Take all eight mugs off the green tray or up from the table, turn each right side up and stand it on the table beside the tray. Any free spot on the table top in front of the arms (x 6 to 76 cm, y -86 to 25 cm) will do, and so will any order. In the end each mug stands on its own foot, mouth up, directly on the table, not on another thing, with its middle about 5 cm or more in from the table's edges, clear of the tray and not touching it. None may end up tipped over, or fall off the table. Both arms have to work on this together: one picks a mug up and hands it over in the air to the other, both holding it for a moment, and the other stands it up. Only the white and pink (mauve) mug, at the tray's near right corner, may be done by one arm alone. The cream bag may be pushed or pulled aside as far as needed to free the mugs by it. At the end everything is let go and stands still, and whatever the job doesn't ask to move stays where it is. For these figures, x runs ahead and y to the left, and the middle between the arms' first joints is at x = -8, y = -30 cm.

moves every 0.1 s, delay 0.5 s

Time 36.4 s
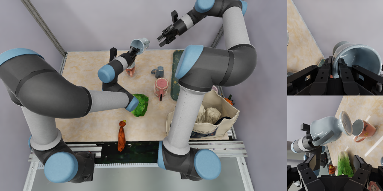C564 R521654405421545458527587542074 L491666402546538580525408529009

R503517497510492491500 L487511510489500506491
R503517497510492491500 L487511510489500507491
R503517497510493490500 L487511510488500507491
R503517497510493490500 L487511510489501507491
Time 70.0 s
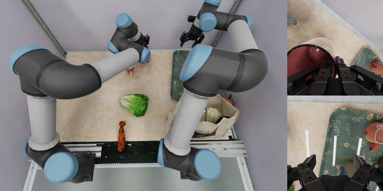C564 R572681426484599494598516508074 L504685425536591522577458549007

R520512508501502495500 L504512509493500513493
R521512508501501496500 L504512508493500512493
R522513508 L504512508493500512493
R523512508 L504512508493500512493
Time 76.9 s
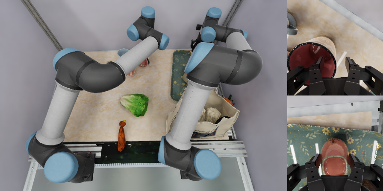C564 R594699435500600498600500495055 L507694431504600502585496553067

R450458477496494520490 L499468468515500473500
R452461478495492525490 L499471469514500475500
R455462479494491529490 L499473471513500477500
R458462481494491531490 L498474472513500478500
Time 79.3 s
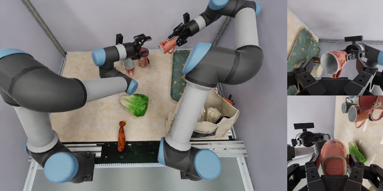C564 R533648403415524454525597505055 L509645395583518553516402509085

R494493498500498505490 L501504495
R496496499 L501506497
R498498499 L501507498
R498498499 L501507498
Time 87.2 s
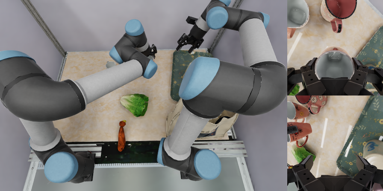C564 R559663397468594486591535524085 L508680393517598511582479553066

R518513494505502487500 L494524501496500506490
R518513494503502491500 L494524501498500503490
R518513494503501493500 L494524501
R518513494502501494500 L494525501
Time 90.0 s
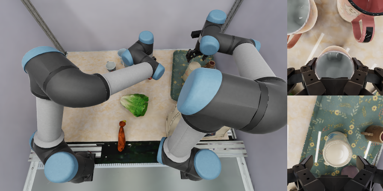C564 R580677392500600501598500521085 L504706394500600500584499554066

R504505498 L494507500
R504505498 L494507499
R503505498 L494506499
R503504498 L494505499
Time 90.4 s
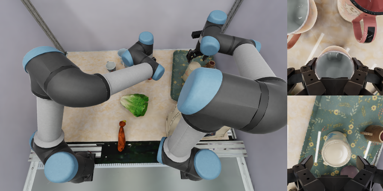C564 R580677392500600501598500521085 L504707394500600500584499554066

R502504498 L495504500
R501503498 L495503500
R501503499 L495503499
R501503499 L495503499
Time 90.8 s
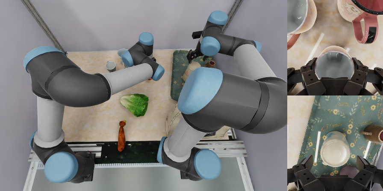C564 R581677392500600501598500521085 L504708394500600500584499554066

R501502499 L495503499
L495503499
L495503499
L495503499
L495503499
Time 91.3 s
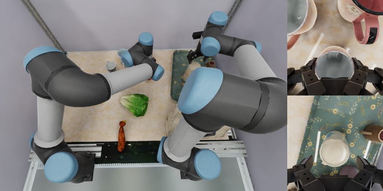C564 R581678391500600500598500521085 L504708394501600501584499554066

L495503499
R499506500500499500500 L496503499499500501519
R499512500500498500500 L496503499499500501519
R499518500500497499500 L496503499499500501519
R499521500500496499500 L496503499499500501519
R499523500500495499500 L496503499499500501518
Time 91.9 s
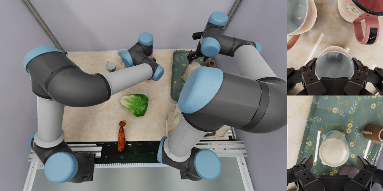C564 R582678391500600500598500521085 L504708394501600501584499554066

R499521501500495499500 L496502499
R498522501500496499500 L497498500
R498522501 L497495500
R498523500 L498491500
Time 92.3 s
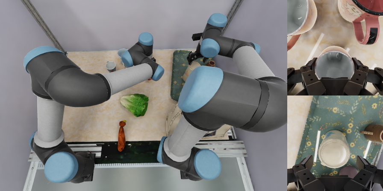C564 R582681391501600500598499522085 L504708394500600500584500554081

R498524500 L500488500
R498525500 L501484501
R498522500 L502484501
R498516500 L502483502
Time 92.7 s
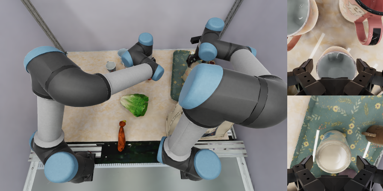C564 R582687391501600500597499525085 L503708393500600500584501554085

R497510500 L502482502
R497505500500500500495 L502481502
R498501501500500500495 L502481502
R498500501500500500490 L502481502
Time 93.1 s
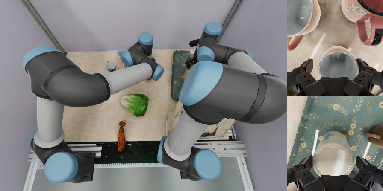C564 R582692391502600500597498526085 L503707393499600499584502554085

R498499501500500500490 L502481502
R498498501500500500460 L502480502
R498498501501500500460 L502480502
R495483500500500502460 L498471499504501492460
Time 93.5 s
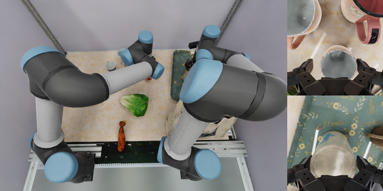C564 R582695391502600500597498526085 L503705393499600499584502554085

R493469500500500503460 L494463496507502486460
R484461499498500508460 L491457493509503481460
R477456500498500513490 L489455491510503478490
R466456499496499520490 L487452490511503476460
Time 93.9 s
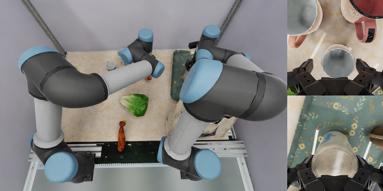C564 R582695391502600500597498526078 L503702393499600499584502554085

R457457499495499525490 L486450489511504474475
R450457498494499529490 L485447488512504473489
R447456498493500531490 L485446487512504472489
R445456498493500532490 L484445487512504472495
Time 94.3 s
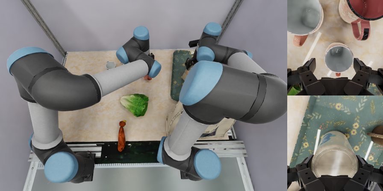C564 R580689390497600498597503526077 L501694392509599504585490552059

R444456498493500533490 L484445486513504471500
R444457498493500533490 L483444486513505471500
R444457498493500534490 L483444486513505471500
R445457498492500534490 L483444486513505472500
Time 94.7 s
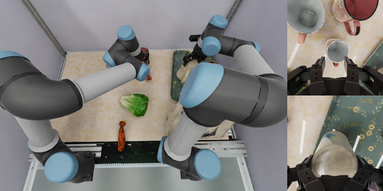C564 R567679389473596491593528525077 L497682389533593514581465547034

R445458498492500534490 L483444485513505472500
R445458498492500534490 L483444485513504472500
R445458498492500534490 L482444485513504472500
R444458498492500533490 L482443485513504471500
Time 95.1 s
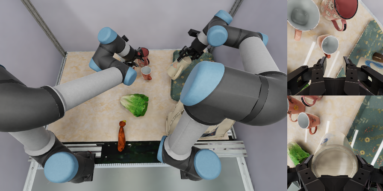C564 R556671388451586485583551523077 L494671386551583521573445540034

R444458498492500533490 L482443484512505471500
R444458498492500533490 L481443484512505471500
R444458498492500533490 L481444483512505472500
R444458498492500534490 L481445484512505472500
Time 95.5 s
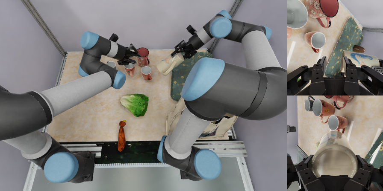C564 R543662386429567478565574518077 L490659383570567527559426531034

R444458498492500534490 L481447484512505472500
R444458498492500534490 L481447483512505472500
R444459498492500533490 L481448483512505472500
R457468500494500525490 L485460486510504479500
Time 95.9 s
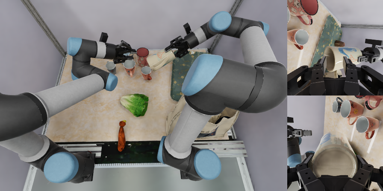C564 R528651384412540473539592511077 L486644380585542530538410519034

R471478500496501516490 L490472490507502486500
R483487501498501509490 L494484494504501492500
R491492501499500504490 L497491496502501496500
R494495501 L499494498
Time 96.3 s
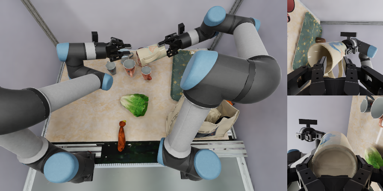C564 R516643383406515470514599504077 L482633377593521530519402509034

R496497501 L499496499
R497498500 L500497499
hold
hold
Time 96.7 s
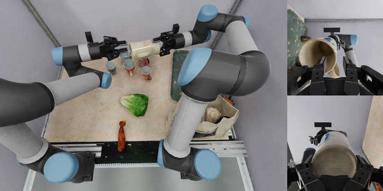C564 R510638383404501471501600500077 L480627374595509530509400503034

hold
hold
hold
L506501502
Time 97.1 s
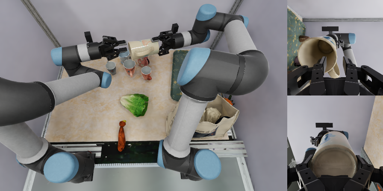C564 R509637383405500470500600500077 L479626374595508529507400503034

L511501504
L517501506
L521502508
L519502507
L521502507
L521502506
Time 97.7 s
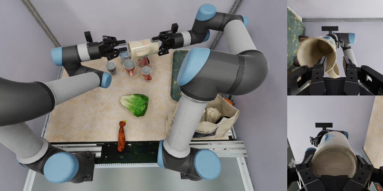C564 R509637383405500470500600500077 L480626374595508529507400503034

L523503506
L524503506
L519503505500500501485
L513502503500500501485
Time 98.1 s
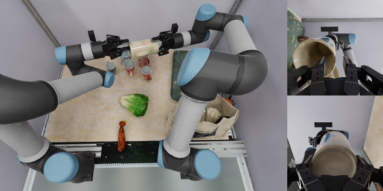C564 R509637383405500470500600500077 L484626376595508529508400503034

L508501502500500501479
L504501501500500500479
L502501500500500500481
L502501500500500500488
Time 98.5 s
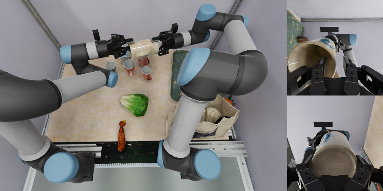C564 R509637383405500470500600500077 L489627378595508529508400503034

L501501499500500500485
L501501499500500500487
L500500499500500500491
L500500499500500500492
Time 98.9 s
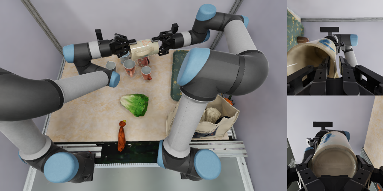C564 R509637383405500470500600500077 L491627378595509529508400503015

R500500500500500500514 L500500499500500500492
R500500501500500500507 L499500499500500500492
R506502501500501499507 L495503499499500502492
R511505501499502498507 L491505498499500503492
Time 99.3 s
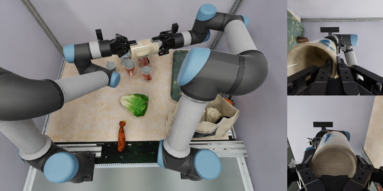C564 R509637383405500470500600500077 L491627378595509530508400503008

R516507502499502498506 L487508498498500505492
R520509502498502497500 L483508497499500505493
R522510502498502497500 L481509497498500506493
R523510502498502496500 L480510498498500506493
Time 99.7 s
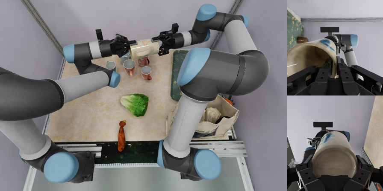C564 R509637383404500470500600500079 L491627378595509529508400503008

R523510502498503496500 L479510498498500506493
R523510500497504495500 L480511499498500509493
R522511498496505493500 L480511500497500511493
R522511496495506492500 L481512501497500514493
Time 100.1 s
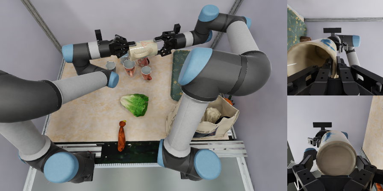C564 R513639384404502472503600499085 L488629378595513529513401504008

R521511495494506491500 L481511501497500515493
R521511494494507490500 L482512502496500516493
R521512494494507490500 L481512502496500516493
R522512493494507490500 L481512502496500517493
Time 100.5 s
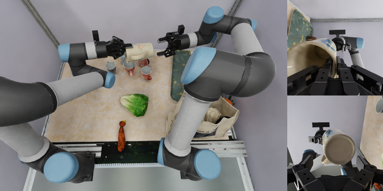C564 R518641384403505474506600497085 L484632378594519529518402506007

R520511494494507490500 L482511502496499516493
R520511494494507490500 L482510503496500516493
R520511494494507490500 L483510503496500516493
R521512494493507490500 L482510504496500517493
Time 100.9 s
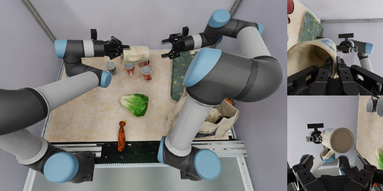C564 R523643383403512479513599492085 L481636378591532528531405510007

R520511494494506490500 L483509504497500516493
R520512494494506490460 L483508504497500516493
R521512493494507490460 L483508504497500516493
R521512493494507490460 L483508504496500516493
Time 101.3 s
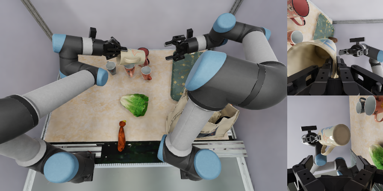C564 R528646381403519484521597486085 L477640379585546526544411515007

R520511494494507491490 L484508503497500515493
R520511494494507490473 L484508503496500516493
R521511494494507490487 L484508503496500516493
R521512494494507490500 L484508503496500517493
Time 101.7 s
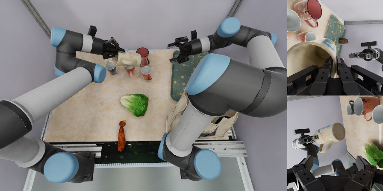C564 R533648380404526488528594480084 L473643380578558524555419518007

R520511494494506490500 L485507503497500516493
R520511494494507490500 L485507503497500516493
R521511493494507490500 L485507504497500516493
R521512493494507490500 L484508504496500516493
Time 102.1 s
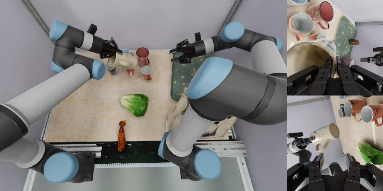C564 R538651379406534492535590474045 L469647381569569521566428522007

R520511494494507491500 L485507504496501515493
R521512494494507490500 L485508504496501516493
R521512494494507490500 L485509504496501516493
R521512493494507490500 L485510504496500517493
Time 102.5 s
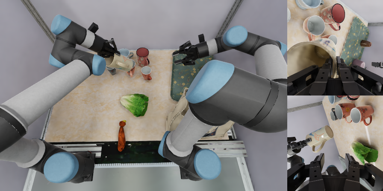C564 R543653377409541495541586468042 L465650381559579518575439524007

R522512493494507490500 L484511504496500517493
R522512493494507490500 L484511504496500517493
R522512493493507489500 L484511505496500517493
R521511494494507490500 L485510504496500516493
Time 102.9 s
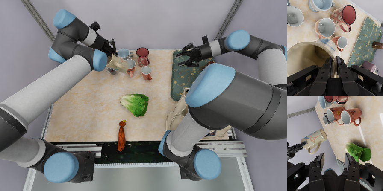C564 R548656376413550499546580461042 L461653382546588514584452527007

R521511494494507490500 L485511505496500516493
R521511494494507490500 L484511504496500516493
R521512493494507490500 L484511505495500517493
R520511493494507490500 L485510504496500516493
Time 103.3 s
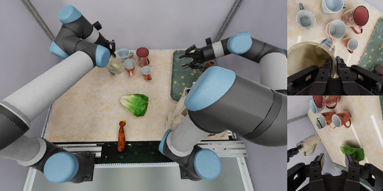C564 R553659374417556501550574455042 L458656383535593511589464528007

R521511493494507490500 L485511504496500516493
R521511493494507490500 L485511504496500515493
R522512493494507490500 L485512504496500515493
R522512494494507490500 L485511505496500515493
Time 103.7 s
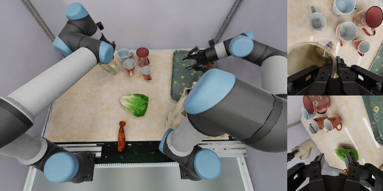C564 R558661373422563502553568449042 L454659384522597507593477529007

R522512493494507490500 L485512505496500513493
R522512493494507490500 L486513505497500511493
R522512493493507490500 L486513504498500509493
R522512493493507489500 L487514504498500507493
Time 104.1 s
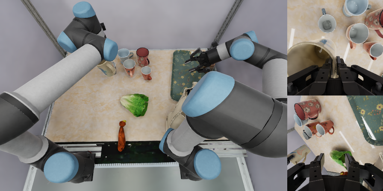C564 R563663372428570503556560443042 L451662384508600503595491530007

R521511493494507490500 L487514504498500506493
R522511493494507490500 L488514504499500504493
R522511493494507490500 L488515504499500503493
R522512493494507490500 L488515504
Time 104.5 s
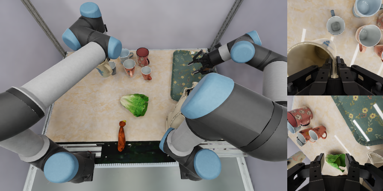C564 R568666370435576504557553437042 L447665385498600499595502530007

R523512493494508489500 L487517504
R522511493494507490500 L487517503
R521512493494507490500 L487517503
R521512492494507490500 L487517503
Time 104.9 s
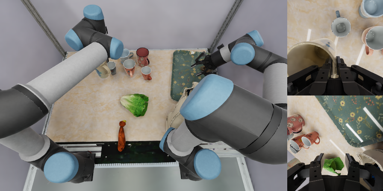C564 R573669369442581503558544431042 L445669386493600498595507529008

R520513491494507490500 L486518503
R521514491494507490500 L486518503
R520514491494507490500 L486518503
R518515489494507491500 L486519503
